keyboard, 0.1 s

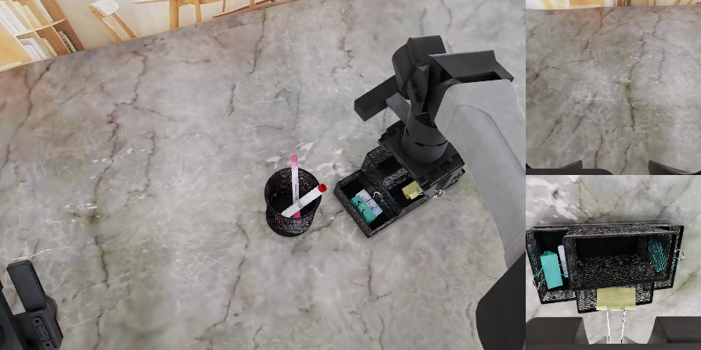R 260 624 277, 18 98 7, 84 -19 51, 16. L -282 544 79, -19 70 68, 96 0 27, 74. Camera 742, 0 90 44, 100 0 0

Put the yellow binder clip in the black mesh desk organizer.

R> f4 s1 x16
